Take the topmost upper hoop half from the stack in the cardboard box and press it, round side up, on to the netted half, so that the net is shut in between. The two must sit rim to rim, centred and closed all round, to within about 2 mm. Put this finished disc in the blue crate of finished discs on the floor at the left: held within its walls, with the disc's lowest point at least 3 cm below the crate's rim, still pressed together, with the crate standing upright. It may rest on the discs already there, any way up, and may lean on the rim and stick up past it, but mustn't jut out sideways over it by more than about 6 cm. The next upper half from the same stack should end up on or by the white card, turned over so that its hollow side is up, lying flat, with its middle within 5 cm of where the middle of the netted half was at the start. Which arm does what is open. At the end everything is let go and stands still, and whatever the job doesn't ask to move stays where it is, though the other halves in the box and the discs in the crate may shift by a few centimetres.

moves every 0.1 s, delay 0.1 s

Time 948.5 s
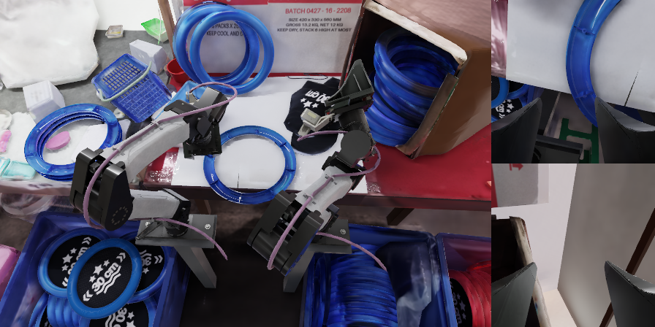C558 R558622391476459588479414454070 L463692380487589543599508513055

hold
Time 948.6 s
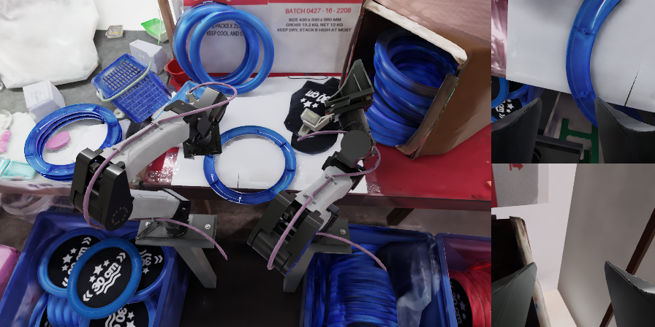C558 R558622391476459588479414454070 L463692380487589543599508513055

done
